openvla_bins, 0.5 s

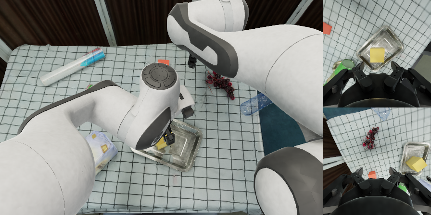R 119 -183 775, 0 40 92, -32 87 -38, 85. L -2 67 724, 1 39 92, 43 83 -36, 85. Camera 846, 0 -39 -92

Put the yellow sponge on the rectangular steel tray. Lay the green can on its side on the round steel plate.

128 128 128 128 128 128 255 128 128 128 128 128 128 255
